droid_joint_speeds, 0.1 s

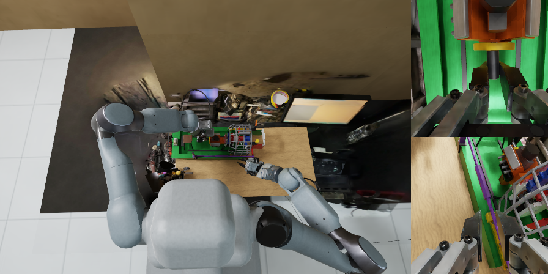R joints -120 29 47 124 7 3 -32, 275 -200 300, 41 62 -66, 91 -26 32, 17. L joints -36 -75 106 -91 -75 28 18, 420 -25 242, -1 -26 -96, -100 4 0, 12. Camera 60 -28 1460, 29 0 -96, -3 -100 -1

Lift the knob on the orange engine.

[0.00, 0.00, 0.00, 0.00, 0.00, 0.00, 0.00, 0.83, 0.00, 0.01, 0.00, -0.03, 0.00, 0.01, -0.01, 0.93]
